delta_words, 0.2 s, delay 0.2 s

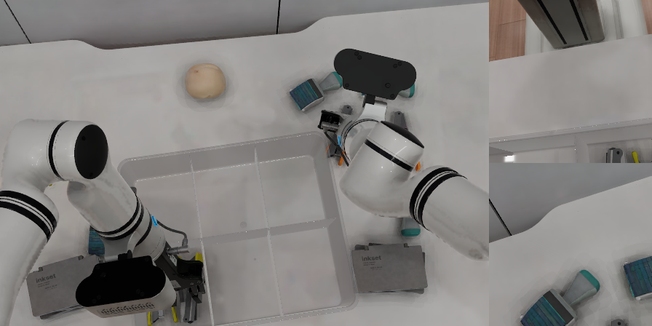R 151 917 377, 2 86 50, 98 9 -19, 18. L -80 884 116, 27 92 -30, -96 25 -10, 28. Camera 939, 0 95 32, 100 0 0

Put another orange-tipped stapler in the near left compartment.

R right 4 down 1 away 2 tipaway 0 close 17 L left 43 up 39 away 35 tipaway 13 cw 31 tipright 1 open 16
